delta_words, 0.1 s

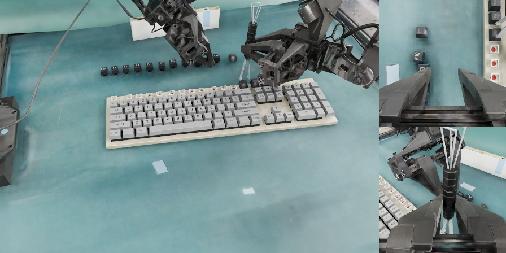R 114 368 544, -79 13 60, 61 0 79, 11. L 45 441 602, 62 78 9, 18 -2 -98, 32. Camera 487, 1 74 67, 100 -1 0

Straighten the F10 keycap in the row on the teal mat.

R right 0 close 11 L right 5 up 3 away 19 tipaway 1 open 1
